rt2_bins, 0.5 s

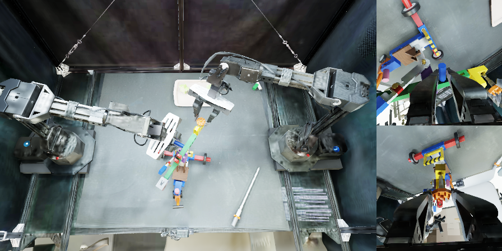R 31 -66 237, -42 28 -86, -55 -83 0, 29. L -32 14 191, 14 -36 -92, 82 -49 31, 12. Camera -319 -5 974, 41 -2 -91, -2 -100 2

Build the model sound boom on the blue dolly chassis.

0 129 128 125 128 128 128 255 128 128 128 128 128 128 255
